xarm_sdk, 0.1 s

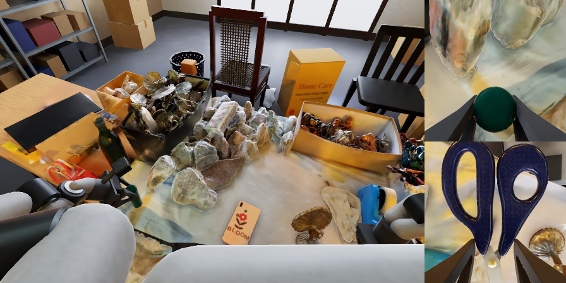R 217 -322 118, -20 3 -98, 12 99 0, 38. L 408 317 116, 36 -54 -76, -83 -56 1, 34. Base. Camera 65 61 695, 70 1 -72, 0 -100 -1
right.set_servo_cartesian([217.0, -321.8, 117.9, 180.0, -11.7, 173.0])
right.set_gripper_position(362)
left.set_servo_cartesian([408.4, 317.2, 116.1, 179.5, -40.7, -55.4])
left.set_gripper_position(320)
base.move(0.0, 0.0, 0.0)

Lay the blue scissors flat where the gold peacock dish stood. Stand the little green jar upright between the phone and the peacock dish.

right.set_servo_cartesian([217.0, -321.8, 117.9, 180.1, -11.7, 173.2])
right.set_gripper_position(0)
left.set_servo_cartesian([408.1, 315.2, 116.1, 179.5, -40.9, -55.4])
left.set_gripper_position(0)
